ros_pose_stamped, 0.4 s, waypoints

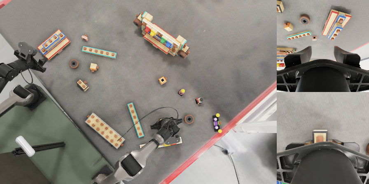R 434 -290 24, 8 16 -98, 90 -44 0, 42. L 195 354 214, 59 16 -79, -26 97 0, 58. Camera 304 -226 1498, 10 10 -99, 74 -68 0
right_pose: {position: {x: 0.4337, y: -0.2902, z: 0.0237}, orientation: {x: -0.844, y: -0.528, z: -0.076, w: 0.049}}
right_gripper: {position: 0.0423}
left_pose: {position: {x: 0.1945, y: 0.3536, z: 0.2138}, orientation: {x: -0.125, y: 0.938, z: 0.042, w: 0.321}}
left_gripper: {position: 0.0584}

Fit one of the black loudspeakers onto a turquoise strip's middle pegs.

right_pose: {position: {x: 0.4296, y: -0.2796, z: 0.0573}, orientation: {x: -0.779, y: -0.622, z: -0.073, w: 0.038}}
right_gripper: {position: 0.0285}
left_pose: {position: {x: 0.1945, y: 0.3537, z: 0.2138}, orientation: {x: -0.125, y: 0.938, z: 0.042, w: 0.321}}
left_gripper: {position: 0.0590}
